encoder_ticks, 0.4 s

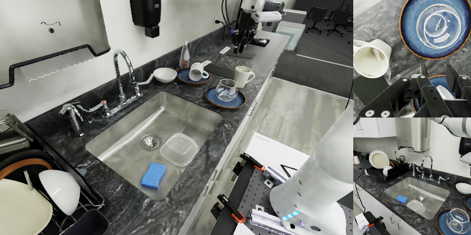R joints -25 7 -19 -103 4 111 -20, 442 -407 255, 3 1 -100, 46 89 2, 31. Camera 203 456 543, 42 -63 -66, -81 -59 5
1763,2126,1833,875,2091,3312,1826,31

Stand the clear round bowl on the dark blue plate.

1762,2133,1832,898,2075,3284,1803,32
